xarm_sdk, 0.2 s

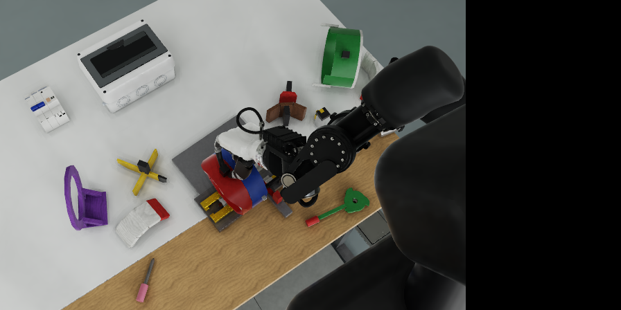R 400 32 180, -8 73 -68, 99 13 3, 14, tips -110 118 150, -123 159 165, -106 114 121, -122 112 104, -143 110 95. L 242 379 45, 2 -76 -65, 100 6 -4, 26, tips 48 113 187, 51 175 197, 52 125 145, 71 130 131, 93 133 126. Camera 27 244 1173, 36 -22 -91, -52 -85 0
right.set_servo_cartesian([400.0, 31.5, 179.7, 177.2, -47.3, 99.9])
right.set_gripper_position(130)
right.move_thumb(-109.7, 117.6, 150.4)
right.move_index(-122.5, 158.6, 165.5)
right.move_middle(-106.3, 114.0, 121.1)
right.move_ring(-122.0, 112.1, 104.1)
right.move_little(-143.3, 110.0, 95.2)
left.set_servo_cartesian([242.1, 378.9, 44.7, -176.8, 49.4, 95.7])
left.set_gripper_position(231)
left.move_thumb(48.2, 113.3, 186.5)
left.move_index(51.3, 175.1, 197.2)
left.move_middle(52.4, 124.8, 144.7)
left.move_ring(70.6, 129.6, 131.2)
left.move_little(92.7, 133.1, 125.7)

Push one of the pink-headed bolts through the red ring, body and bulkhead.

right.set_servo_cartesian([399.9, 31.7, 179.7, 177.1, -47.3, 99.8])
right.set_gripper_position(0)
right.move_thumb(-110.0, 117.0, 150.5)
left.set_servo_cartesian([241.6, 374.1, 31.3, -176.7, 49.4, 95.3])
left.set_gripper_position(281)
left.move_thumb(48.2, 113.8, 186.5)
left.move_index(51.3, 174.4, 197.2)
